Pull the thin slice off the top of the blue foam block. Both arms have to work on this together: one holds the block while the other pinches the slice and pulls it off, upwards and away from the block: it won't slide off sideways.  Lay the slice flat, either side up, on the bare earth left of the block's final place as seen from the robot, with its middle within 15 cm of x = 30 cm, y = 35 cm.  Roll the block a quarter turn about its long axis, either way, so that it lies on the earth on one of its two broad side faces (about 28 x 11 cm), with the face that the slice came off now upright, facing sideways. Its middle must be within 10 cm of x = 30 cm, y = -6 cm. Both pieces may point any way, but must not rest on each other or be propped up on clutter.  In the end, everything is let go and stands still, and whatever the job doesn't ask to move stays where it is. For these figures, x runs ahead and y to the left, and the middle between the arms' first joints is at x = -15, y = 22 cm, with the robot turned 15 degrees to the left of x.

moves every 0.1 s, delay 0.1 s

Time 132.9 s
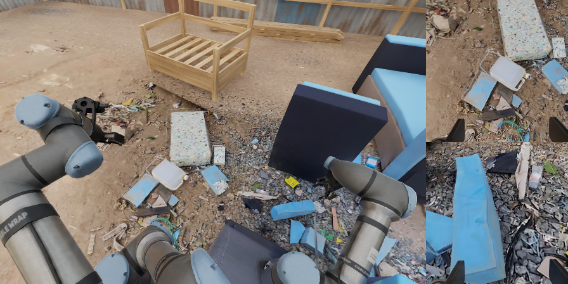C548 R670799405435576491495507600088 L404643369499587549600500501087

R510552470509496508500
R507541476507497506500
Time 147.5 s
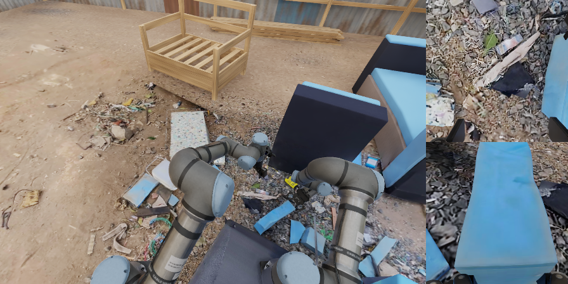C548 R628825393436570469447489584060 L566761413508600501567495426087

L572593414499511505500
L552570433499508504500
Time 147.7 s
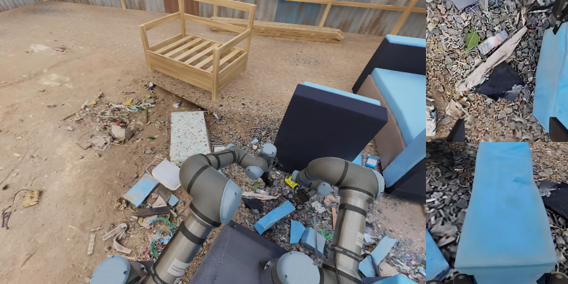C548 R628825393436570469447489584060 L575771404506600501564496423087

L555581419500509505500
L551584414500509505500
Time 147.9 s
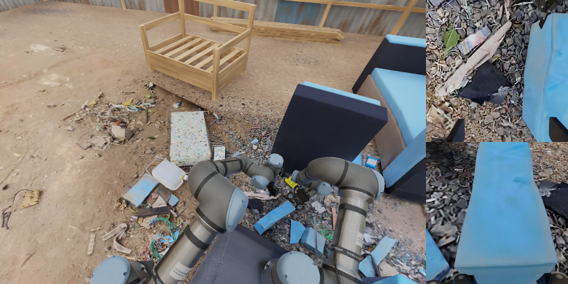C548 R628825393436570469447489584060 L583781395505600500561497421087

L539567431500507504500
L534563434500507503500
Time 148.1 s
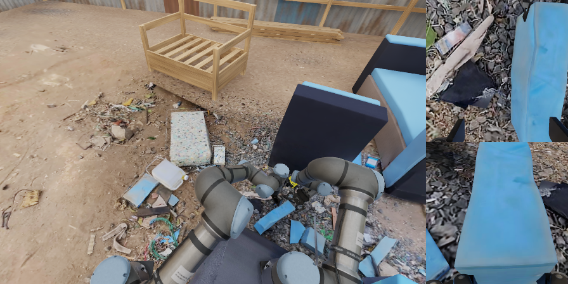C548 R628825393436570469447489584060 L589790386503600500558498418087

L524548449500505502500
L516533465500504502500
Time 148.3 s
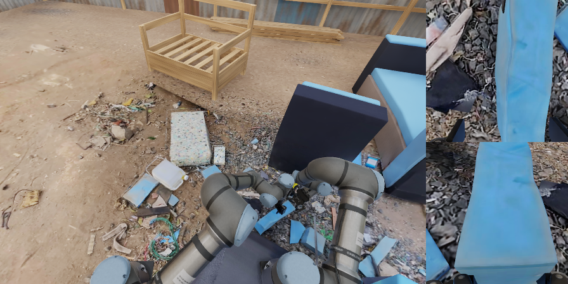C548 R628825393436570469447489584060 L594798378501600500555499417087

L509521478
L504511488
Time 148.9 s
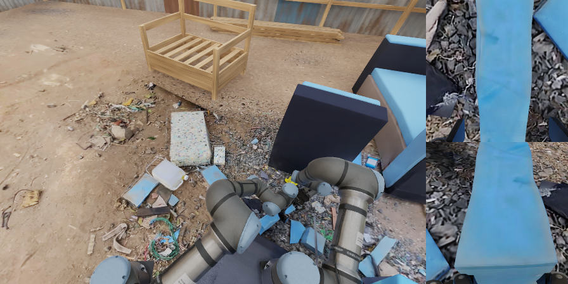C548 R628825393436570469447489584060 L597805371500600500553500415087

hold
hold
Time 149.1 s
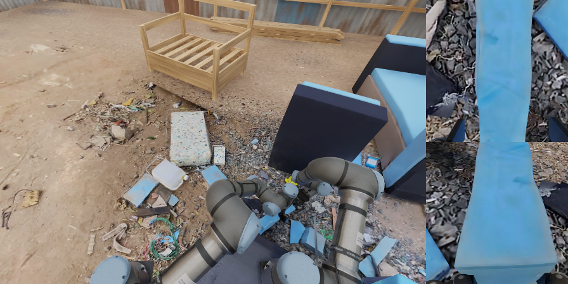C548 R628825393436570469447489584060 L597805371500600499553500415087

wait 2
L499505500500500500488
L498511500500501500488
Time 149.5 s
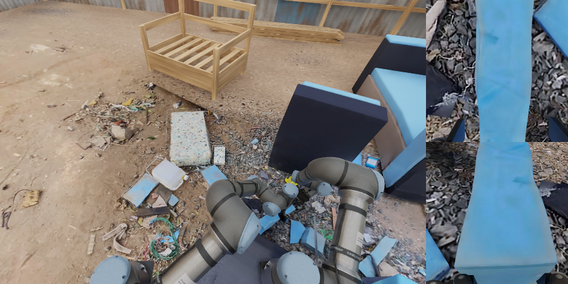C548 R628825393436570469447489584060 L597805371499600499553500415087

L498512500500501500488
L498515500
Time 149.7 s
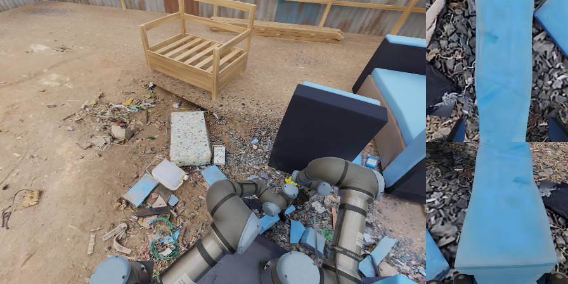C548 R628825393436570469447489584060 L597806370499600499553500415083

L499517501500502499500
L499516501
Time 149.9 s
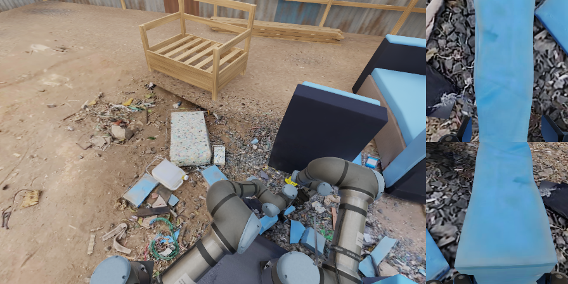C548 R628825393436570469447489584060 L597808370499600499552500415075

L499515501
L499511501
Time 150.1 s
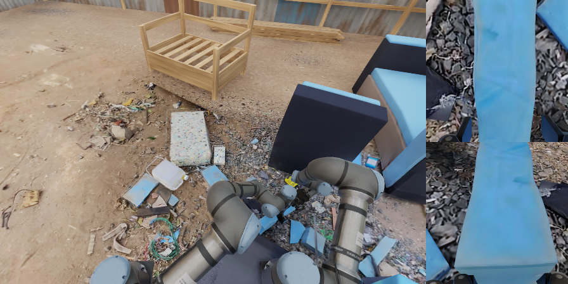C548 R628825393436570469447489584060 L596810370500600499552500414075

L500508501
L500505501500501500469
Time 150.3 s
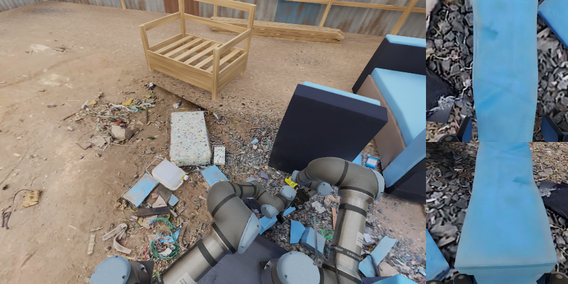C548 R628825393436570469447489584060 L596811370500600499551500414075

L500503501500501500469
L500502500500501500469
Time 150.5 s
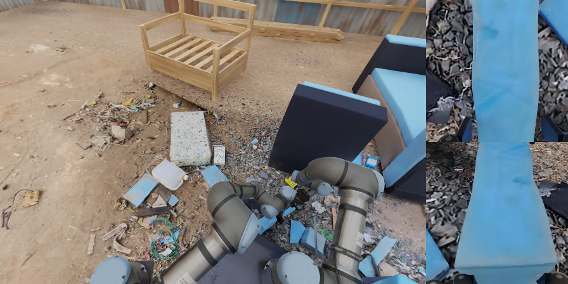C548 R628825393436570469447489584060 L596812370500600499551499414075

hold
L500501500500500500480
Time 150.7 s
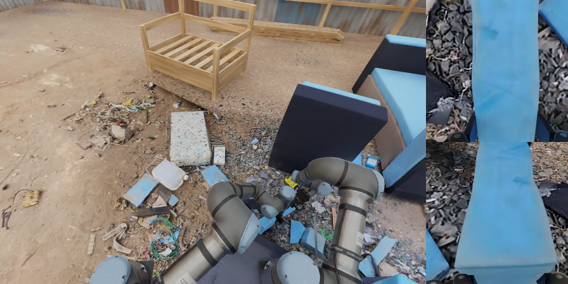C548 R628825393436570469447489584060 L596812370500600499551499414061

L500500500500500500487
L500500500500500500487
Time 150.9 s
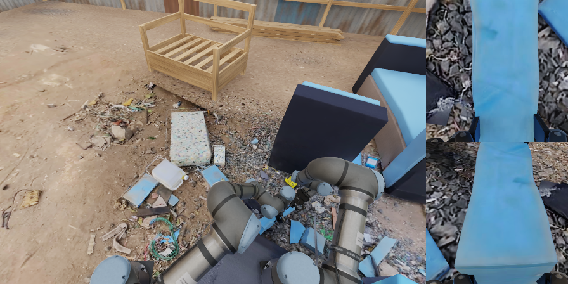C548 R628825393436570469447489584060 L596812370500600499551499414058

L500500500500500500487
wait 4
L500496500
L500492500
L500486500
L500480500
L500482500
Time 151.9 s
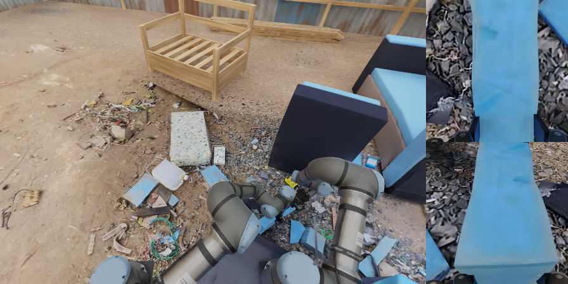C548 R628825393435570469447489584060 L596811370500600499551499414058

L500480500
L500479500
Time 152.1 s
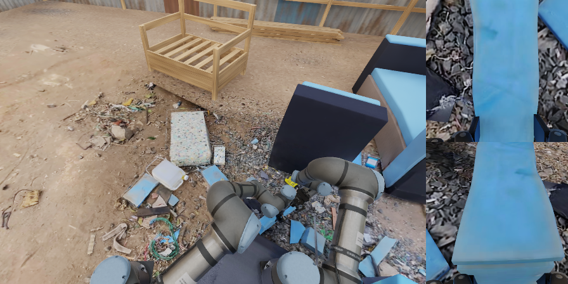C548 R628825393435570469447489584060 L596809370500600499551499414058

L500482500
L500480500
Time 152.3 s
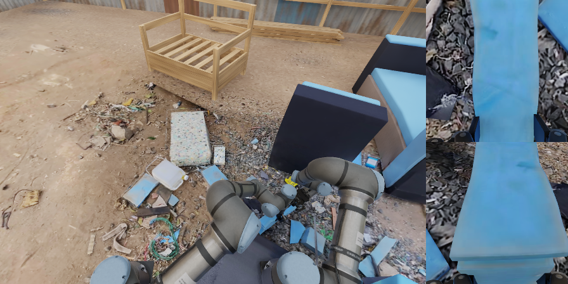C548 R628825393435570469447489584060 L596807370500600499551499414058

L500478500
L500482500
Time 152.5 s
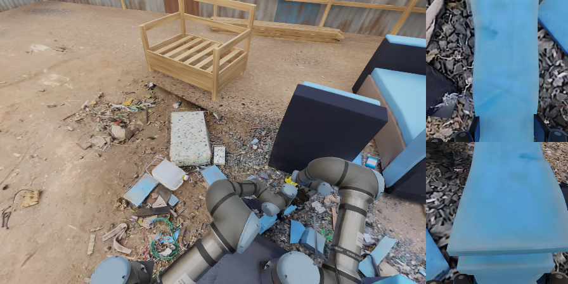C548 R628825393435570469447489584060 L596805370500600499551499414058

L500486500
L500491500
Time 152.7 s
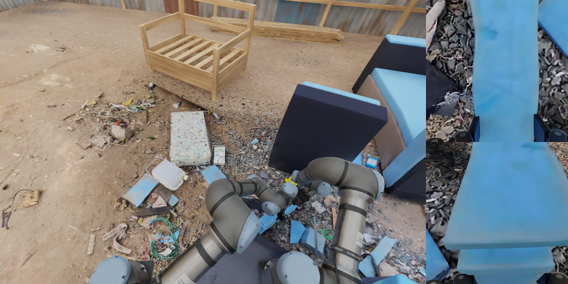C548 R628825393436570469447489584060 L596803370500600499551499414058

L500494500
L500496500
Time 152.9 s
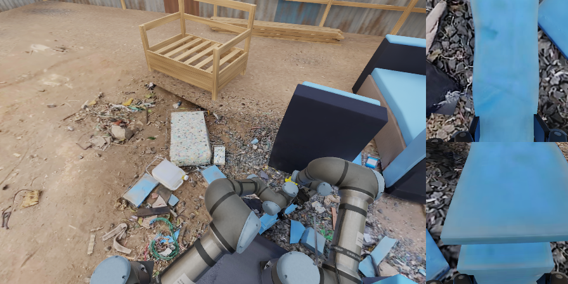C548 R628825393436570469447489584060 L596802370500600499551499414058

L500498500
hold
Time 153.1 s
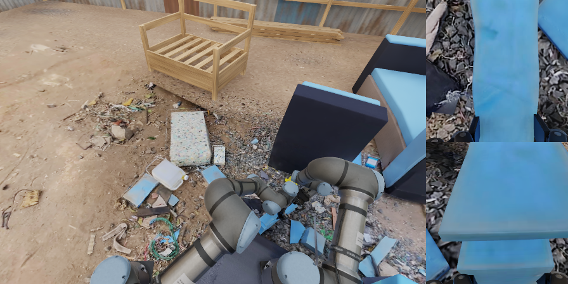C548 R628825393436570469447489584060 L596801370500600499551499414058

hold
hold
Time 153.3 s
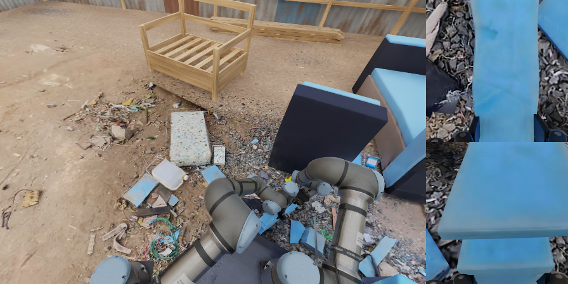C548 R628825393436570469447489584060 L596801370500600499551499414058

hold
L496502504
L483504512500502500490
L463506525500504500490
L437507539500507500490
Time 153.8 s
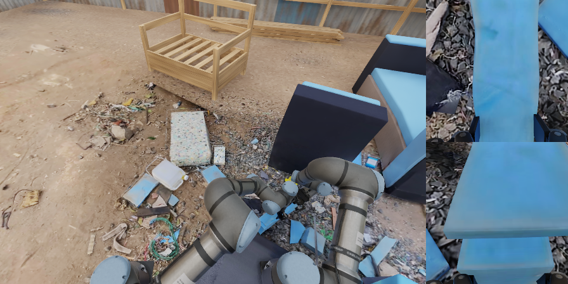C548 R628825393436570469447489584060 L595801371500600499550499414058

L411507549500509499490
L386508554500511499490
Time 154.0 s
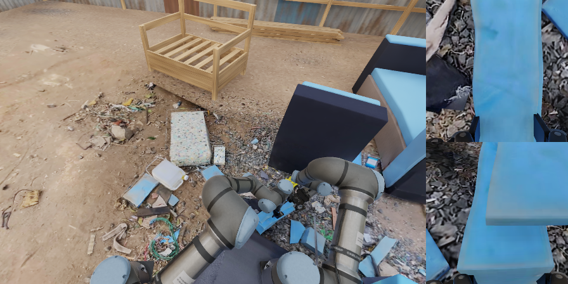C548 R628825393436570469447489584060 L588802375500600499548499412057

L405506543500509499490
L390505539500510499490
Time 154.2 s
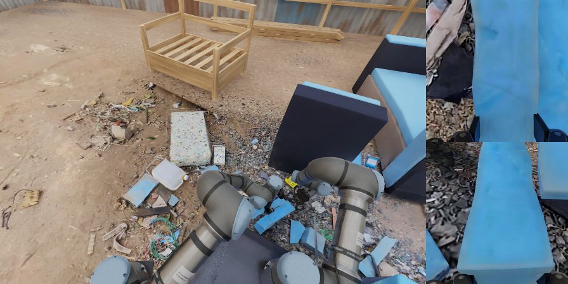C548 R628825393436570469447489584060 L576803382500600499544499410057

L377503532501512499490
L400501523501510499490
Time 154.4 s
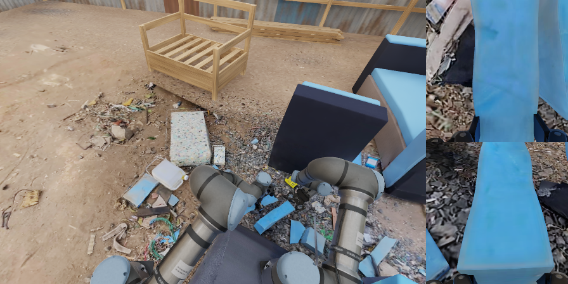C548 R628825393436570469447489584060 L563804386500600499541499409057

L385499517501511499490
L375496508501512499490
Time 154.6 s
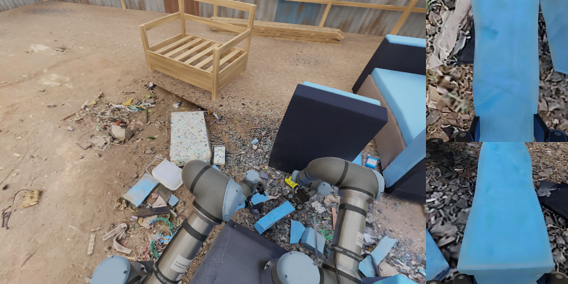C548 R628825393436570469447489584060 L549804389501600499536499407057

L399496504500510499490
L391494495500511499490
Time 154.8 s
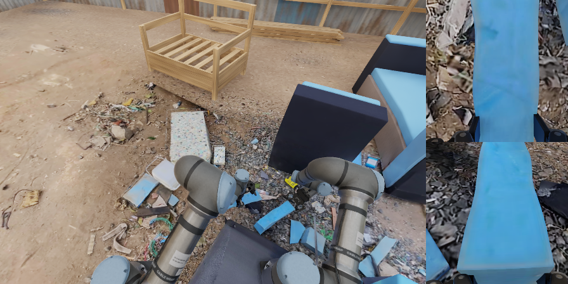C548 R628825393436570469447489584060 L535804390501600500532500405057

L391491487500511499490
L389489479501511499490
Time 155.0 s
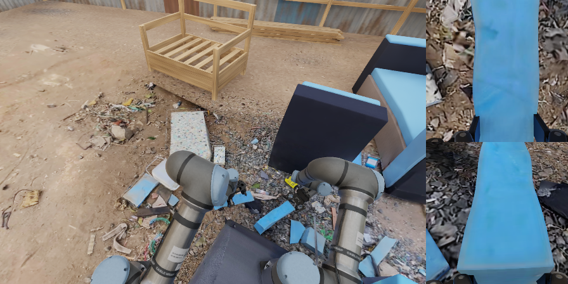C548 R628825393436570469447489584060 L522803390501600500528499404057

L395487474501511499490
L411487473501510499490
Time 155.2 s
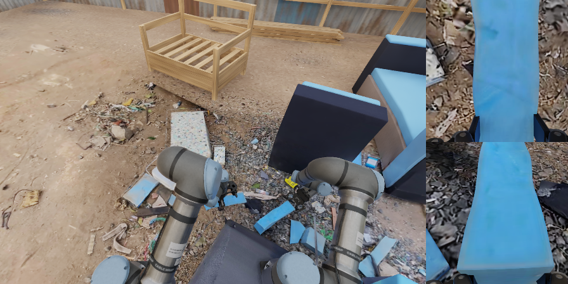C548 R628825393436570469447489584060 L509802388502600500523499403057

L434489477500507500490
L458492484500505500490
